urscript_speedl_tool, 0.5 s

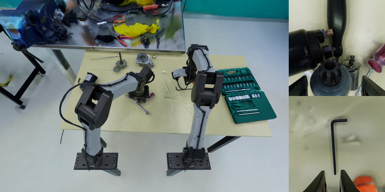R 253 768 556, -2 100 -4, -10 4 99, 18. L -32 787 479, 1 96 30, 100 -1 0, 62. Camera 845, 0 86 51, 100 1 0

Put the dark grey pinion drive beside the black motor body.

speedl(in_tool([0.000, 0.000, 0.000, -0.01, 0.00, 0.00]), a=5) # right
rq_move(206) # right
speedl(in_tool([0.000, -0.001, 0.000, 0.00, -0.01, 0.00]), a=5) # left
rq_move(92) # left
